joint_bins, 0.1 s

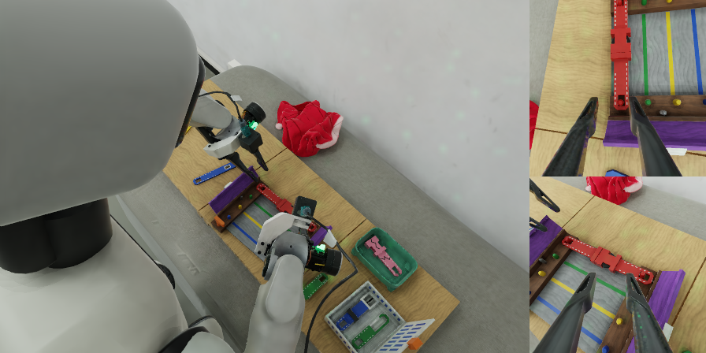R joints -5 -13 26 -15 20 -2 40, 289 -44 128, 72 48 -50, 48 -86 -14, 26. L joints -82 31 -124 27 -55 -29 -14, 324 81 116, 13 -67 -73, -99 -2 -15, 27. Camera 22 -224 755, 40 38 -84, 69 -73 0

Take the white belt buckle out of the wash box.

141 130 113 121 122 122 135 167 128 128 128 128 128 128 128 171
